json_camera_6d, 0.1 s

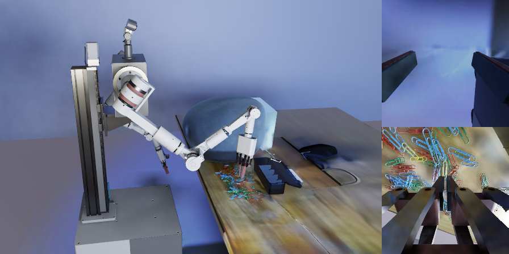R 244 228 1807, -12 97 22, 74 24 -64, 4. L -169 313 2668, 30 88 38, 18 34 -92, 78. Base. Camera 873, 0 -94 -34
{"right": {"position": [0.244, 0.228, 1.807], "rotation": [0.667, -0.083, 0.741, 0.735, 0.236, -0.635], "gripper": 0.004}, "left": {"position": [-0.169, 0.313, 2.668], "rotation": [0.937, -0.345, 0.060, 0.183, 0.337, -0.923], "gripper": 0.078}, "base": [0.000, 0.000, 0.000]}

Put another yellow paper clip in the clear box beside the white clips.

{"right": {"position": [0.243, 0.230, 1.807], "rotation": [0.667, -0.079, 0.741, 0.734, 0.238, -0.636], "gripper": 0.003}, "left": {"position": [-0.169, 0.313, 2.668], "rotation": [0.937, -0.345, 0.060, 0.183, 0.337, -0.924], "gripper": 0.078}, "base": [0.000, 0.000, 0.000]}
